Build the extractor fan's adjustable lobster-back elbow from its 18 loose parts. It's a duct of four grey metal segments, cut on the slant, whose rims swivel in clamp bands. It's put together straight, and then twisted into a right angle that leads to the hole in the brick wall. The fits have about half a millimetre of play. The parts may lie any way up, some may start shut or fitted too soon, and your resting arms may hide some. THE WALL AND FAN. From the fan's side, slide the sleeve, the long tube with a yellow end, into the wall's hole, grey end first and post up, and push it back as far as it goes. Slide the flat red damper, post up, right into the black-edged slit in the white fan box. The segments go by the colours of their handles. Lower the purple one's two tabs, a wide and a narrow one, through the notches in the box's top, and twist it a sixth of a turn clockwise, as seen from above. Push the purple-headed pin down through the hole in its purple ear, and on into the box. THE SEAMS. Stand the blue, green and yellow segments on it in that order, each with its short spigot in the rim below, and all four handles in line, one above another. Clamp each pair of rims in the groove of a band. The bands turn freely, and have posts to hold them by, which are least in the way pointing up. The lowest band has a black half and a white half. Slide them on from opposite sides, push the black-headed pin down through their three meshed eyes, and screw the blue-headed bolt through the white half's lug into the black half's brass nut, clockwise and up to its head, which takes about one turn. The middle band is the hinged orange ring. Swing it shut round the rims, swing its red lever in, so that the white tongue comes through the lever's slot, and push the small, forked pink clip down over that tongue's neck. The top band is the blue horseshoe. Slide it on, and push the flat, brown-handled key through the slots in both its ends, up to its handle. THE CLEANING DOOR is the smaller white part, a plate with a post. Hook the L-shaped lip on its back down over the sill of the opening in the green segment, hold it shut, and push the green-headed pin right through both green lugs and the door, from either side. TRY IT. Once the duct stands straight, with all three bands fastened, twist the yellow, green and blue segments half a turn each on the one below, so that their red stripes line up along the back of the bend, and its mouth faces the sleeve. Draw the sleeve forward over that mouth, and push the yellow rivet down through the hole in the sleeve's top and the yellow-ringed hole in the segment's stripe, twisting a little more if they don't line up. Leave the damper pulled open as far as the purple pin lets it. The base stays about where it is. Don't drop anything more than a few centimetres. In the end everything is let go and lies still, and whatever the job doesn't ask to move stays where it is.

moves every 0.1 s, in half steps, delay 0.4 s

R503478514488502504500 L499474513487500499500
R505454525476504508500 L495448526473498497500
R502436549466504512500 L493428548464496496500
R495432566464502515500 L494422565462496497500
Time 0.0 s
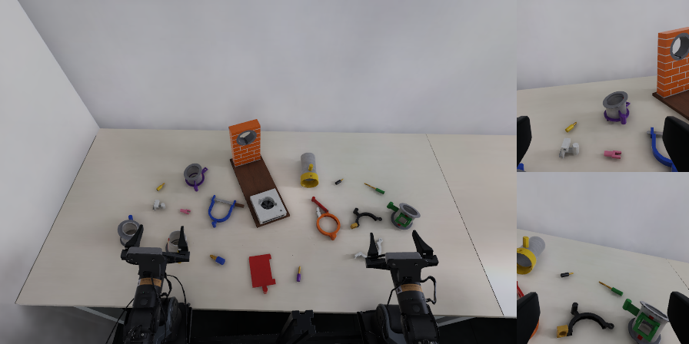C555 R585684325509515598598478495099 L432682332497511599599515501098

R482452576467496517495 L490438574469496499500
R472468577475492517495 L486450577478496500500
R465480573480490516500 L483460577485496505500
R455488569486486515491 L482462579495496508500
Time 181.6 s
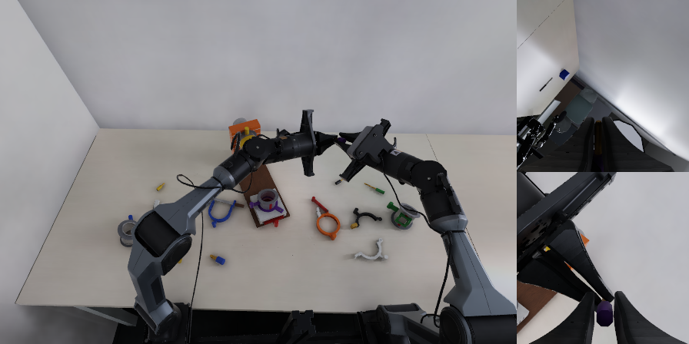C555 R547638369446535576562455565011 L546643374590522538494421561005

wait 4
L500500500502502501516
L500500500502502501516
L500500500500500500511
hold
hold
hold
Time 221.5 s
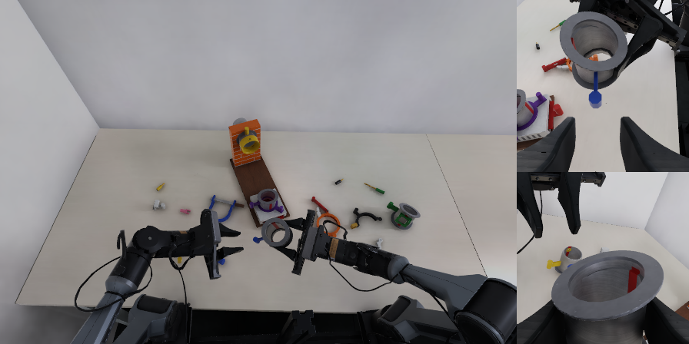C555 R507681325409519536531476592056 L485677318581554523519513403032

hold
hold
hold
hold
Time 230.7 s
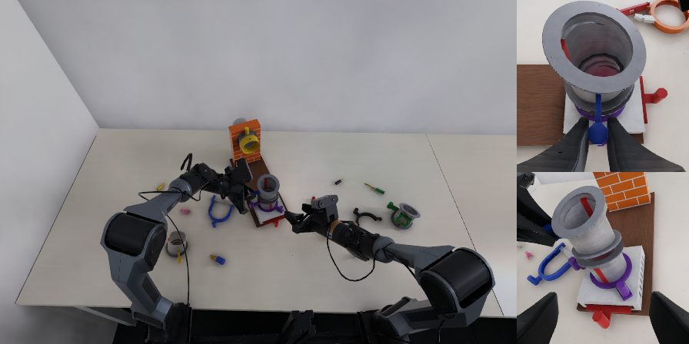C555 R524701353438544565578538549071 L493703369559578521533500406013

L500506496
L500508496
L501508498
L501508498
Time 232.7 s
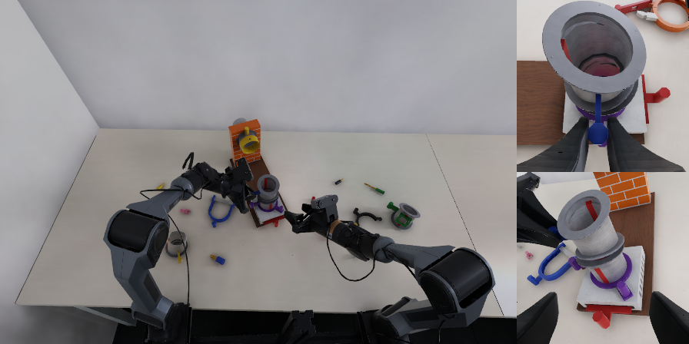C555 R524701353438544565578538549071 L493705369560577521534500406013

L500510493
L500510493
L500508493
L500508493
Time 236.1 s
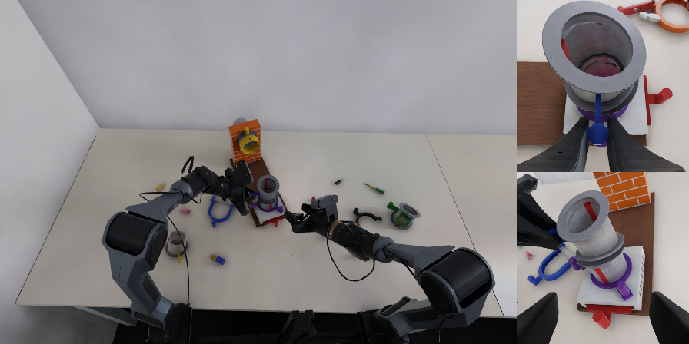C555 R524701353438544565578538549071 L493705368560577523535502406013

L497496498
L494496498
L491496499
L491498499
L495496497
L499496494
L502496494
L502496494
L498496496
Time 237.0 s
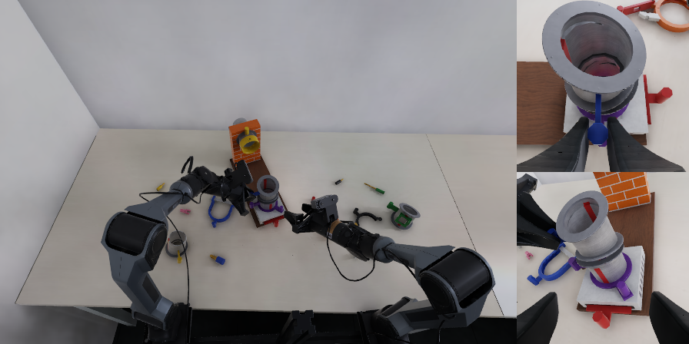C555 R524701353438544565578538549071 L493705368560576523534502406013

L494496498
L494496498
L493496500
L497498498
L501498498
L503500499
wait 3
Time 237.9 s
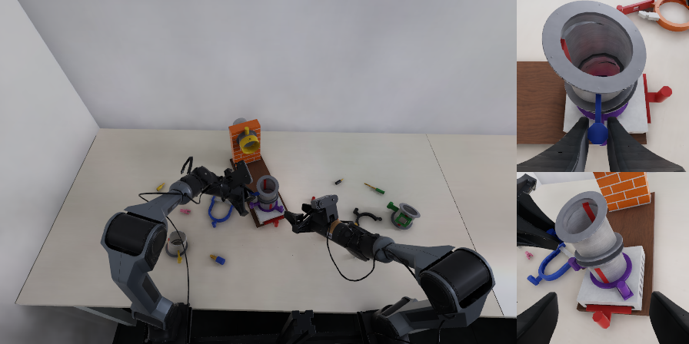C555 R524701353438544565578538549071 L493705368560576524534502406013

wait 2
L501496503
L501492503499498502490
L502488501
L501486503
L501486503
L501488503
L501488503
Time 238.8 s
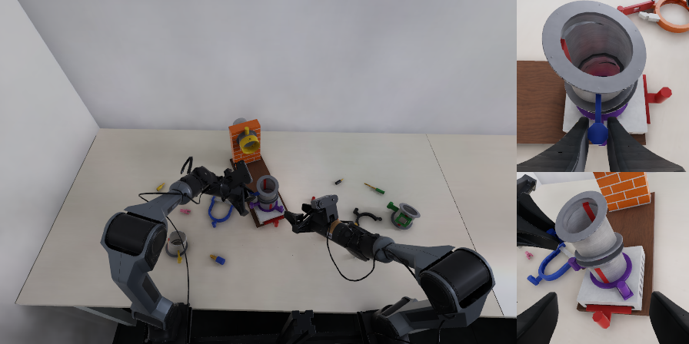C555 R524701353438544565578538549071 L493705368560577523536500407013

L501488503
L501488503
L502490504
L502490504
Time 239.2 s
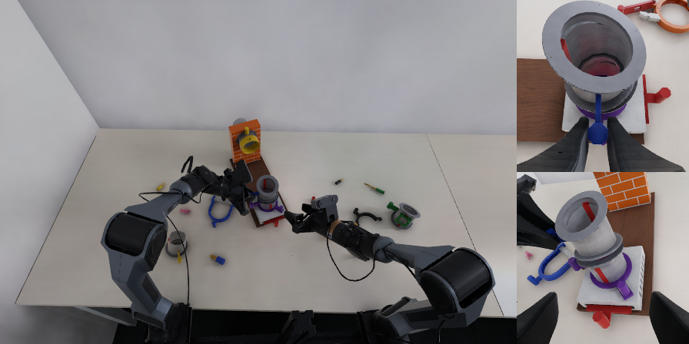C555 R524701353438544565578538549071 L493705368559577523536500407013

L502490504
L503492502
L503492502
L502492504
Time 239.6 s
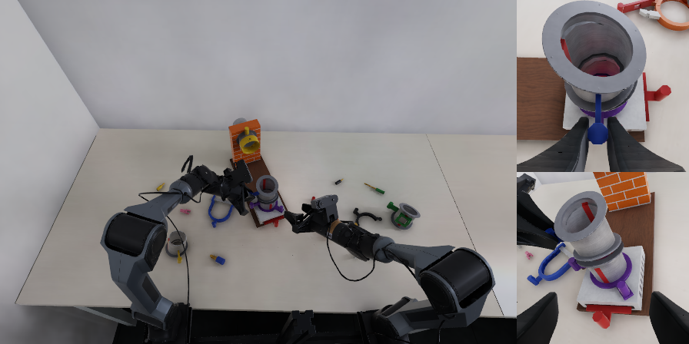C555 R524701353438544565578538549071 L492705368559578523535501406013

L502492504
L502494504
L502494504
L502496504
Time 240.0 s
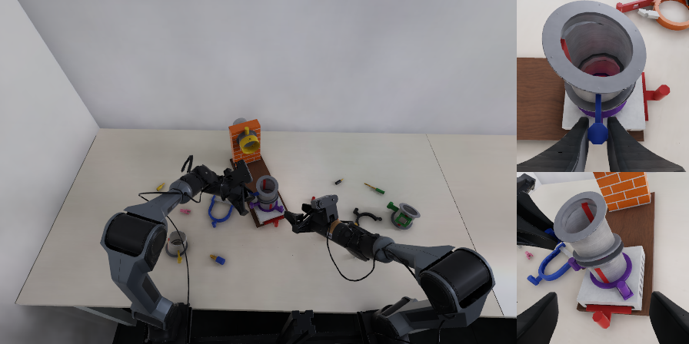C555 R524701353438544565578538549071 L492705368559578522535500406013

L501498503
hold
hold
L502502501
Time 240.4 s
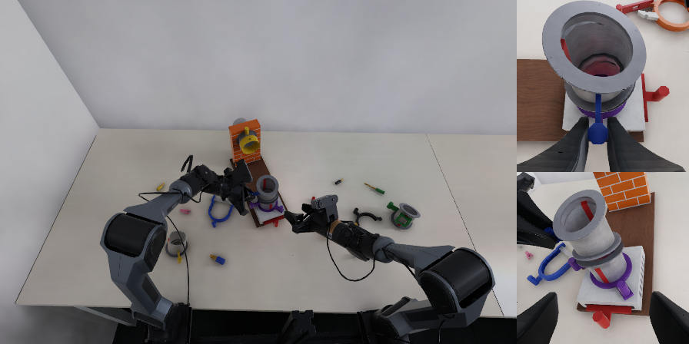C555 R524701353438544565578538549071 L493704368559577523535501406013

L502504501
L502506501
L501510498
L499512497
L499516497
L498516496
L498516496
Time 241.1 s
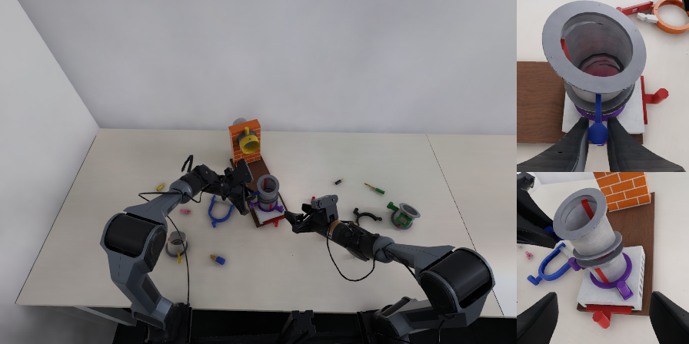C555 R524701353438544565578538549071 L493704368560577523535501406013

L498516496
L498516496
L496516495
L496516495
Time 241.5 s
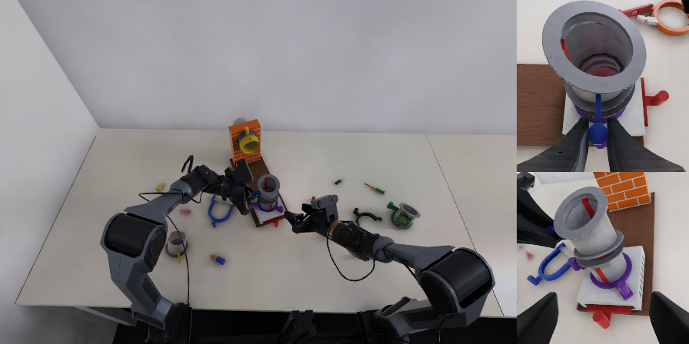C555 R524701353438544565578538549071 L494704368560576523535501406013

L498512496
L498508499
L498506499
L498506499
L498504499
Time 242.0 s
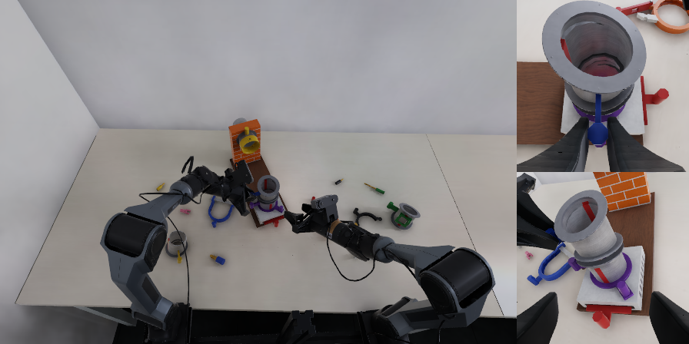C555 R524701353438544565578538549071 L493705367560577523535501406013

L498504499
L499504497
L499504497
L498504499
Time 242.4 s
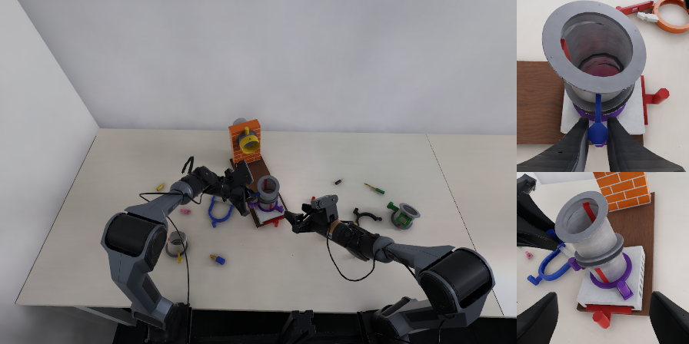C555 R524701353438544565578538549071 L493705368560577523535501406013

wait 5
L499502497499498502490
L499500497
L500498496
L500498496
L498498499
L497500501
L496500502
L498500503
L497500501
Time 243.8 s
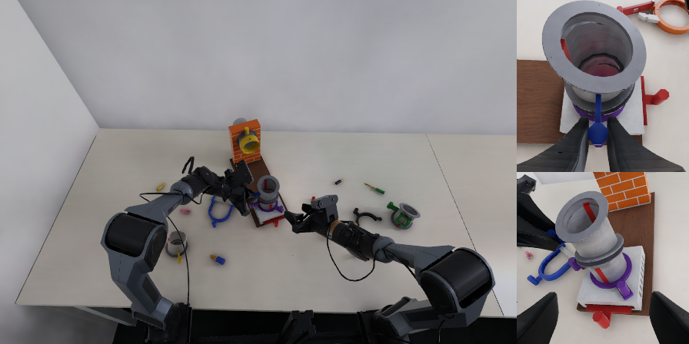C555 R524701353438544565578538549071 L493705368560577523536500407013

L497498498
L498498496
L499498494
L497498498
L494500501
L496500502
L495500504
L494498501
L497498498
L498498496
L496498495
L495498497
L494500501
L493500503
L493500503
L494498501
L497498498
L496498495
L496498495
L498498496
L497500498
L498502499
L500502500
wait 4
L497498501499500502490
L495494504495500504490
L497488505492500505490
L497484508491500503490
L497482508489500502490
L498480506487500501490
L498480506487500501490
L498480506484500502490
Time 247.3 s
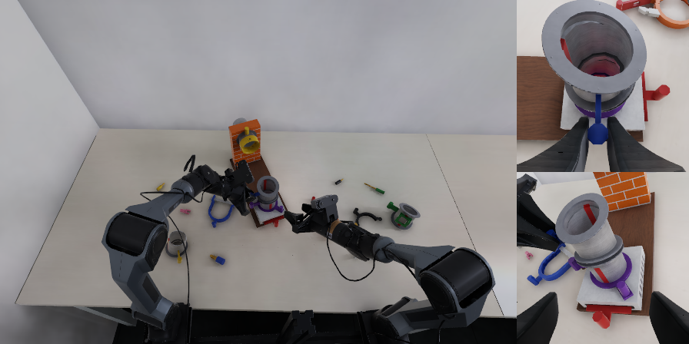C555 R524701353438544565578538549071 L493705368557580521535499406013

L498482503490500501490
L499488502494498498490
L500492500
L501494498
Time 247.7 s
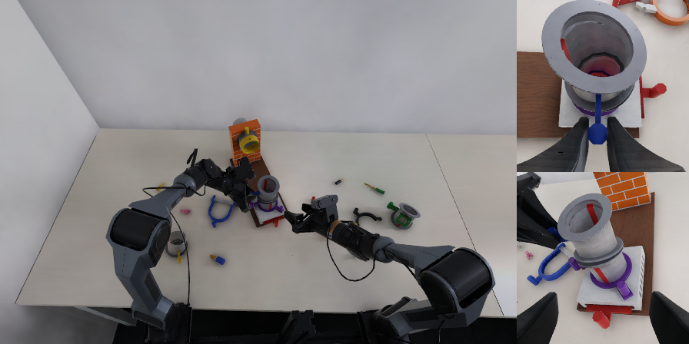C555 R524701353438544565578538549071 L493705368555582514534493406013

L501494498
L501494498
L500494500
L500494500
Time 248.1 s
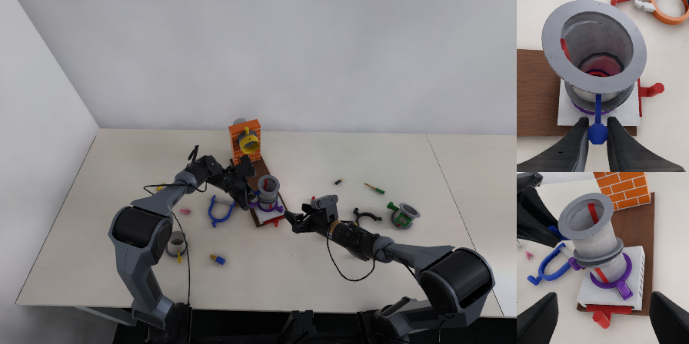C555 R524701353438544565578538549071 L493705368555583513534492406013

L500494500
L501494498
L500496500
L500496500
L500496500
L500496500
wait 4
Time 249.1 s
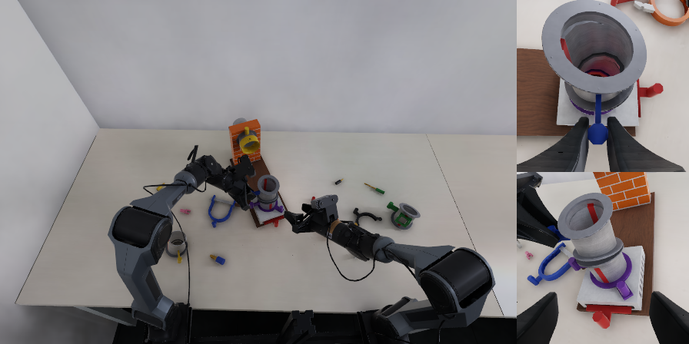C555 R524701353438544565578538549071 L493704368555583512535491407013

hold
L502500501
L501500503503500499490
L500502504
L501504506
L501504506507500497490
L501504503509500497490
L501506503511500498490
L500506500513500499490
L500506500513500499490
L500506500513500499490
